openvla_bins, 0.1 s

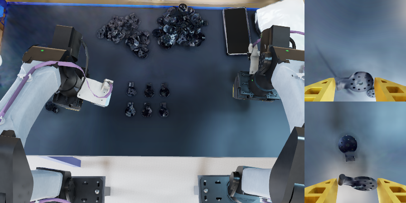R 263 -22 832, 1 22 98, 100 8 -3, 41. L -198 -20 828, 0 23 97, -21 95 -23, 40. Camera 854, 0 -28 -96

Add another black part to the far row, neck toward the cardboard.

118 127 128 128 130 142 76 139 125 129 128 127 123 75
